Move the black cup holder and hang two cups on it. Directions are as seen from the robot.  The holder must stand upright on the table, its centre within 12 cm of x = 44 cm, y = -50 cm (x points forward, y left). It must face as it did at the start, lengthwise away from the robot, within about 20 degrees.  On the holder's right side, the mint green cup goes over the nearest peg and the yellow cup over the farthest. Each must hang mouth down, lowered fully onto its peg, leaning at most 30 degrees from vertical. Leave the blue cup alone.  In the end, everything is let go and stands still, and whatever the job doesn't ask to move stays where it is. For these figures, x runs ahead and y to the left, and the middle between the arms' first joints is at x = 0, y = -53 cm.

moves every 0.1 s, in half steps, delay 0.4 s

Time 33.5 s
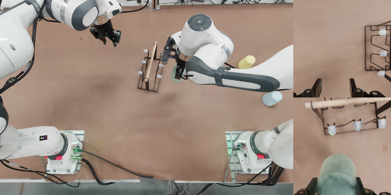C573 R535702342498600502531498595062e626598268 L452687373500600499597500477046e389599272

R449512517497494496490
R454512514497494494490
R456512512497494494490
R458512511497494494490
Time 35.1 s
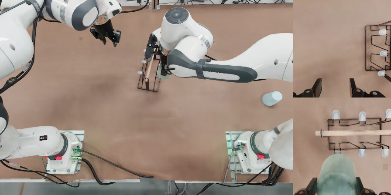C573 R519701345499600501523500597062e616603278 L452687373500600499597500477046e389599272

R504494503
R506492497
R507494495
R507496495
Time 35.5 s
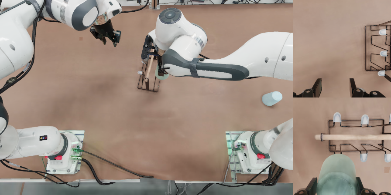C573 R516703346500600499522501598062e612604280 L452687373500600499597500477046e389599272

R507496495
R507496495
R507496495
R507498495
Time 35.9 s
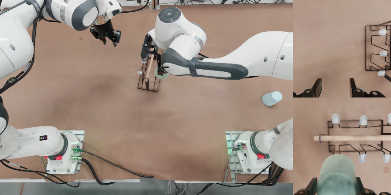C573 R516703347500600499522501598062e612605281 L452687373500600499597500477046e389599272

R506502497
R506504497
R504506497
R502504498
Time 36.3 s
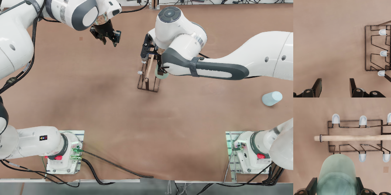C573 R516702347500600500523500597062e612605281 L452687373500600499597500477046e389599272

hold
hold
R496500503
R496500503
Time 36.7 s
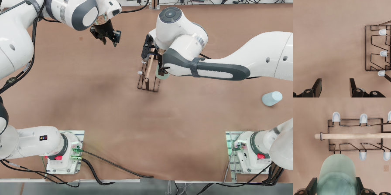C573 R517702346501600499523500597062e613604280 L452687373500600499597500477046e389599272

R481518504
R467536504
R467558502
R469576502
R475588505
R483590508
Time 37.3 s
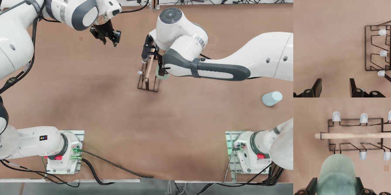C573 R517702346501600500523500597062e613604280 L452687373500600499597500477046e389599272

R487586508
R489580507
R489560507
R489552507
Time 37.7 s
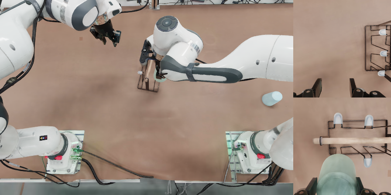C573 R514711345500600500522500597062e610606282 L452687373500600499597500477046e389599272

R489544507
R489542507
R489540505
R489538505
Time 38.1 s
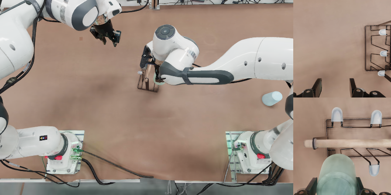C573 R514721346501600500522500597062e607608285 L452687373500600499597500477046e389599272

R489534505
R489532505
R491530507
R491528507
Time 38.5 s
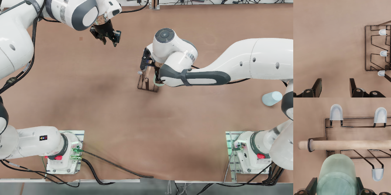C573 R514726346500600500522500597062e606609286 L452687373500600499597500477046e389599272

R491528507
R491524505
R489520505
R489516505
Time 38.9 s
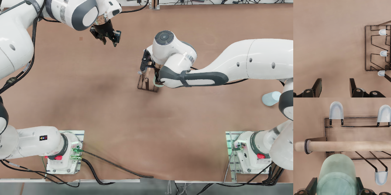C573 R514729346500600500522500598062e605610287 L452687373500600499597500477046e389599272

R489514505
R491512505
R491512507
R491512507
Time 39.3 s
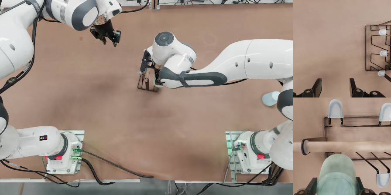C573 R514730346500600500522500598062e605611287 L452687373500600499597500477046e389599272

R491510505
R491504505
R493500505
R493496505
R496496503
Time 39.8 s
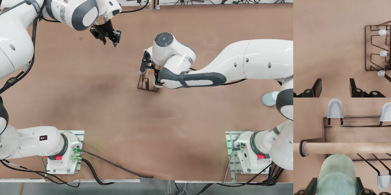C573 R514732346500600500522500597062e604611288 L452687373500600499597500477046e389599272

hold
hold
R504500499
R504500497
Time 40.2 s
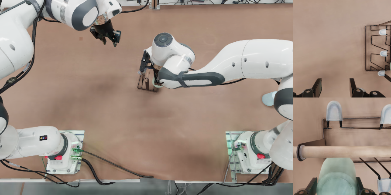C573 R513732346500600500523500597062e603612288 L452687373500600499597500477046e389599272

R504500497
R504498497
R504498497
R504498499
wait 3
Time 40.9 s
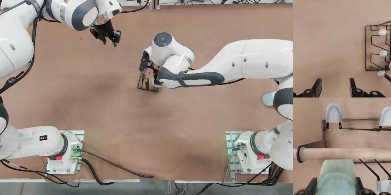C573 R512732347500600500523500597062e603612289 L452687373500600499597500477046e389599272

R500498500500498500514
R500498500500498500511
R500498500500498500511
R500498500500500502507
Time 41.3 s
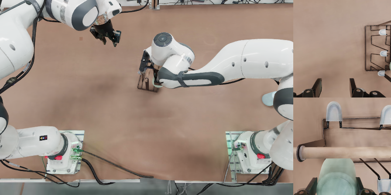C573 R513732346500600500523500597062e603612289 L452687373500600499597500477046e389599272

hold
hold
hold
hold
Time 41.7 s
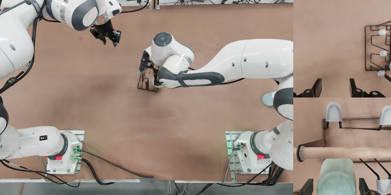C573 R512732347500600500522500597073e603612288 L452687373500600499597500477046e389599272

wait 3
R502478498
R502456498
R515426496
R528406490
R542408485
R553420481
R545454480
R535482480
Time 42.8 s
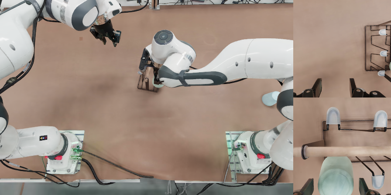C573 R513727347500600501523499597073e605610287 L452687373500600499597500477046e389599272

R520502483
R512510483
R506508489
R503502494
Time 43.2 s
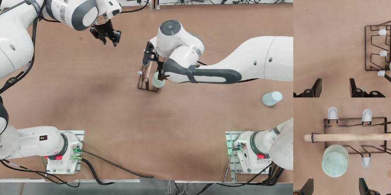C573 R517714347499600502523498597073e611606282 L452687373500600499597500477046e389599272

R498496498
R498494500
R498494502
R498496502
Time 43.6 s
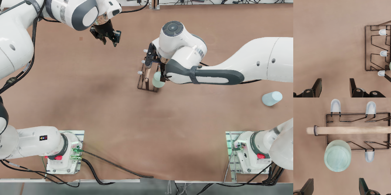C573 R520716345500600500523500597073e612605281 L452687373500600499597500477046e389599272

hold
hold
hold
hold
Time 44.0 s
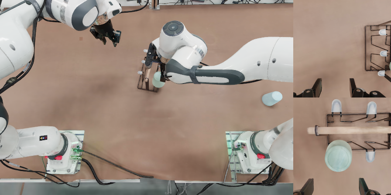C573 R520715345500600500522501597073e612605281 L452687373500600499597500477046e389599272

R507502509e500500502
R530504530e507500507
R568510566e519498511
R616516600500500498500e530494516
R663524627e544492516
R705528640e555488513
R739530641e563486510
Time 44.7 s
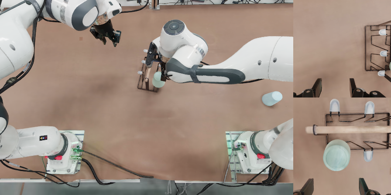C573 R521715347500600500522500598073e613605282 L452687373500600499597500477046e389599272

R767532628e570484503
R691522580e551488497
R702524561e552486491
R716524547e552486485
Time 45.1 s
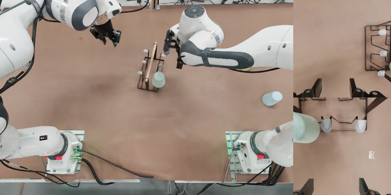C573 R546718366502600498522501598073e619604285 L452687373500600499597500477046e389599272

R757528538e559486482
R699522524e545488482
R705520507e543488478
R699520490e540488473
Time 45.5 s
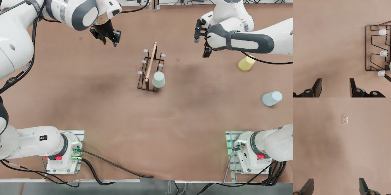C573 R582722382501600498522502597073e628602286 L452687373500600499597500477046e389599272

R711522476e540488471
R710522465e538490469
R683518458e531490468
R634512461e522492473
